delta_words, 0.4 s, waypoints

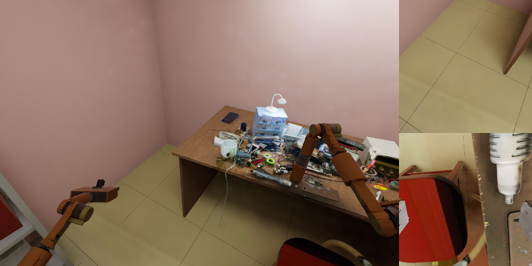R 444 669 612, 0 100 -1, 60 0 80, 68. L -437 728 616, 3 61 79, 100 -1 -3, 84. Base. Head 0 34. Camera 755, 0 55 84, 100 0 0

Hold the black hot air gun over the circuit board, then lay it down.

R tipaway 0 open 1 L right 0 tipaway 0 B521501521
